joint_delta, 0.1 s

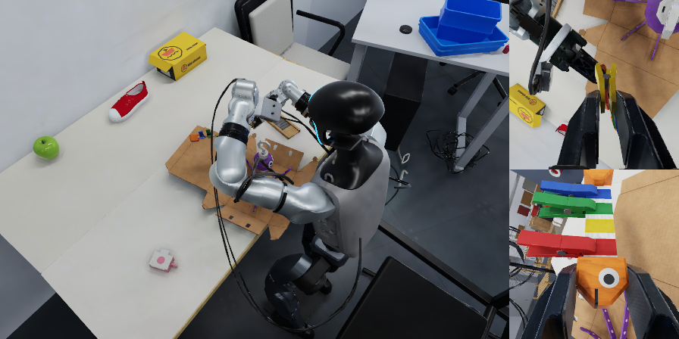R joints -64 -26 -1 30 71 79 16, 367 -10 149, 29 90 -32, 39 -42 -82, 34. L joints -122 56 -72 -2 -20 6 -79, 289 11 274, 24 -31 -92, -44 81 -39, 12. Camera -145 516 958, 37 -46 -81, -78 -63 0

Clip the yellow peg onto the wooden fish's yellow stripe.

R500500500500500500500486 L503553461508512488555488
